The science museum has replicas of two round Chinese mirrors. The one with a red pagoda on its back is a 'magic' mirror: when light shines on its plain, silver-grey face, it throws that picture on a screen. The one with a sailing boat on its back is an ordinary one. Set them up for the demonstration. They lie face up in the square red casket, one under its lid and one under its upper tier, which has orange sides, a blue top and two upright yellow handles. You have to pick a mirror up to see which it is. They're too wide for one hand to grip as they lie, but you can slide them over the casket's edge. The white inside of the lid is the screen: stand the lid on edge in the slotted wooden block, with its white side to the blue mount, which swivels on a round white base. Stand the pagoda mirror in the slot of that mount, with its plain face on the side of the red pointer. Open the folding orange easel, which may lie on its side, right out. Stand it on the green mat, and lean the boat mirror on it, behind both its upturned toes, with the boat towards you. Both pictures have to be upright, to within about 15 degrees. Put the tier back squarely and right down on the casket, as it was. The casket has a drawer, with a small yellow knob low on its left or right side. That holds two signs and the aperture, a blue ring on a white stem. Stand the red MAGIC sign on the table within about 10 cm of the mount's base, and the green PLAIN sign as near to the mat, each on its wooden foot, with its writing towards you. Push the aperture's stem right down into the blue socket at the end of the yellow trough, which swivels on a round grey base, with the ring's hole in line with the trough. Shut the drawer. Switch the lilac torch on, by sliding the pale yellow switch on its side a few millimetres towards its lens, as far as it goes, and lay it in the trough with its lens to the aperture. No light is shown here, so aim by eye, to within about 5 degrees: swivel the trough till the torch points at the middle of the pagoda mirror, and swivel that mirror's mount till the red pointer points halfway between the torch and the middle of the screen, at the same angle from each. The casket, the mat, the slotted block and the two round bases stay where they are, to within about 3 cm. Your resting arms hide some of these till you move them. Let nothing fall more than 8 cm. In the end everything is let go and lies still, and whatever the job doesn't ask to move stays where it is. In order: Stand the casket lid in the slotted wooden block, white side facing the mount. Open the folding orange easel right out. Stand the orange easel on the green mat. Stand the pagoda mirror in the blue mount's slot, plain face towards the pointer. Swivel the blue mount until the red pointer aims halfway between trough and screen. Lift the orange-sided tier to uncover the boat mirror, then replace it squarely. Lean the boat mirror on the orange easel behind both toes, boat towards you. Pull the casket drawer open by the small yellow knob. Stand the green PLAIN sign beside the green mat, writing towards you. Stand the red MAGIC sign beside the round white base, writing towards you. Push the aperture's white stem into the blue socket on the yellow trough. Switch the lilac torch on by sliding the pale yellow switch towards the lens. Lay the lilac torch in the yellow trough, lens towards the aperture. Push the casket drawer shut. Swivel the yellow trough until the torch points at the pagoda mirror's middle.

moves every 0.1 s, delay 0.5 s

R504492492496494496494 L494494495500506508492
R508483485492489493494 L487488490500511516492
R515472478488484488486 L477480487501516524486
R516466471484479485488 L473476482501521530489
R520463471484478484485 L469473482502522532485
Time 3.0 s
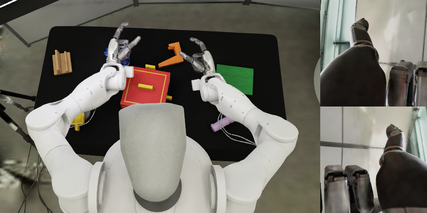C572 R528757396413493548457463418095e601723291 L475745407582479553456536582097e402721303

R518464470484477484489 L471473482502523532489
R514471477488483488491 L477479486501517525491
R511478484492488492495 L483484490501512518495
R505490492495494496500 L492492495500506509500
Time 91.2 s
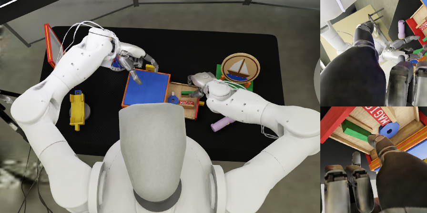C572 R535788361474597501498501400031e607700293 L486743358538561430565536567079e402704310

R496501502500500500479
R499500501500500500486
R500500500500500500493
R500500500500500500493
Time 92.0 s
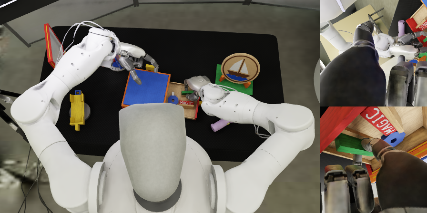C572 R531795361474597502498501400010e604703296 L486742358538561430565536567079e402705309

hold
R500484500 L506510489
R500469500 L512520478
R498463495500497504493 L513523476501499501500
R496463488498494508493 L512522477
R502462477498490517493 L506513488
R508461466499486524493 L501503498e500494501
R517459467503488524493 Le500492502
R521456471508491523493
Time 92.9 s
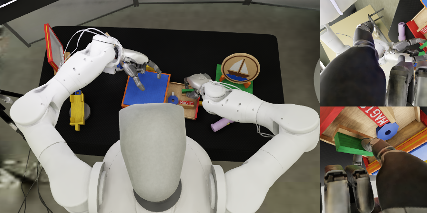C572 R531785360472596500501500400010e608700291 L490749351538561431565536567079e401707308

R515457476515492522493
R508459479521493522493
R486472485525495519493
R466484492527497515493
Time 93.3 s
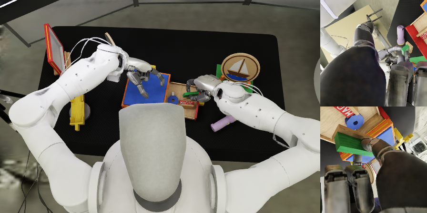C572 R533767347444583491519503402010e617697276 L492752348538562431564536568079e399707307

R451496496525497511493
R444505500522498508493
R442509502519499506493
R443512503517499504493e475543534
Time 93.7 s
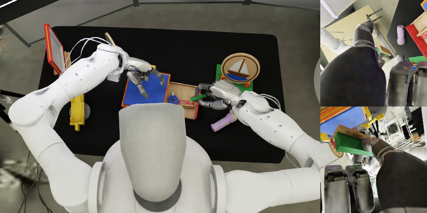C572 R535750338421561506523538411010e621699264 L492752348538562431564536568079e399707307

R455510502512499503493e480547514 Le500494502
R469510501507501502493 Le500493502
R484504501504500501493
R496500500e498507499
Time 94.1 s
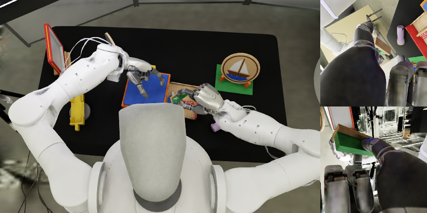C572 R512751338413544523517570430010e616706278 L492752348538562431564536568079e399706307

hold
hold
hold
hold
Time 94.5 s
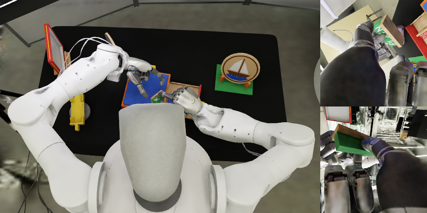C572 R498754339412538527516579441010e608718285 L492752348538562431564536568079e399705307

hold
hold
hold
hold
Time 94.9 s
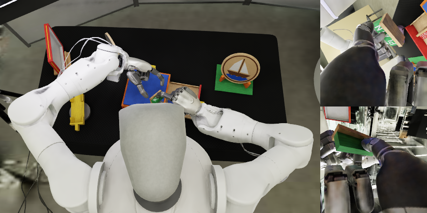C572 R498754339412538527516579441010e608719285 L492752348538562431564536568079e399705307

L505508490501498496500
L509515481502495493500
L507514485501496496500
L505510491
L504504495500500500488
L504499499500500500488
L503499501500500500460
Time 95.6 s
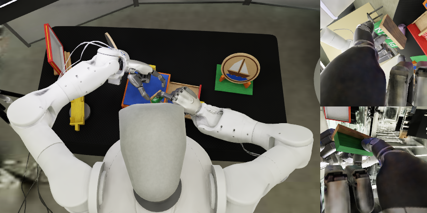C572 R498754339412538527515579441010e608719285 L494755344544561434564531570079e398707306

L501500500500500500460
L500500500500500500460
L500500500500500500460
L500500500500500500460
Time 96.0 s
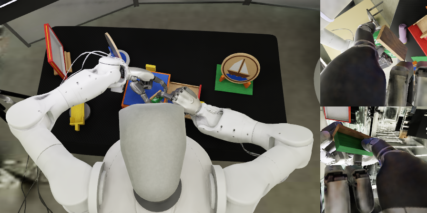C572 R498754339412538527516579441010e608719285 L496757341545560434564530571069e397709304

hold
hold
hold
hold
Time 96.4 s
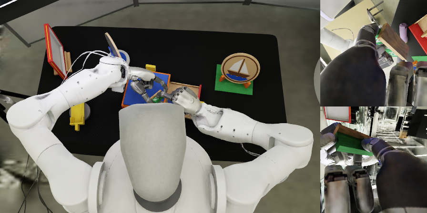C572 R498754339412538527515579441010e608719285 L497757341545560434564530571064e397709304

R500500500500500500514
R500500500500500500508
R501501500500500500512
R503501501500500500509e501511489
R503502502500500500514e502514486
R504503502500501500510
R511497498500501500505
R519492495
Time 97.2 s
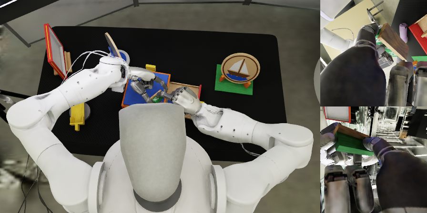C572 R498754339412538527516579441018e608720284 L497757341545560434564530571064e397709304

R521491495e512495479 L509499508506496498490
R520491495e511497478 L518497516512493495490
R521491504491504502500 L525496524517491492490
R522489514483507504500 L530496530522488490490
